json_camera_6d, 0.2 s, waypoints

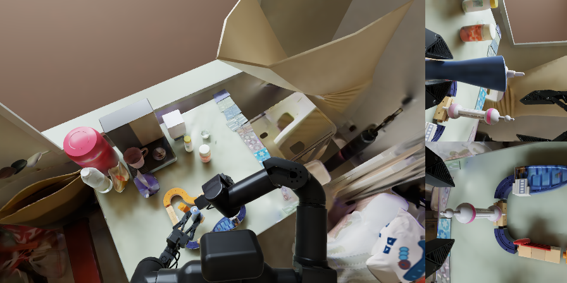R 97 224 1195, 33 22 92, -52 -77 37, 71. L -81 343 1236, 49 -65 58, 86 45 -22, 30. Camera 1450, -1 -42 -91
{"right": {"position": [0.097, 0.224, 1.195], "rotation": [-0.791, 0.597, 0.137, -0.517, -0.771, 0.372], "gripper": 0.071}, "left": {"position": [-0.081, 0.343, 1.236], "rotation": [0.119, -0.613, -0.781, 0.864, 0.451, -0.223], "gripper": 0.030}}

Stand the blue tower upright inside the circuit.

{"right": {"position": [0.097, 0.224, 1.195], "rotation": [-0.791, 0.597, 0.137, -0.517, -0.771, 0.373], "gripper": 0.072}, "left": {"position": [-0.079, 0.343, 1.237], "rotation": [0.117, -0.612, -0.783, 0.863, 0.452, -0.224], "gripper": 0.000}}
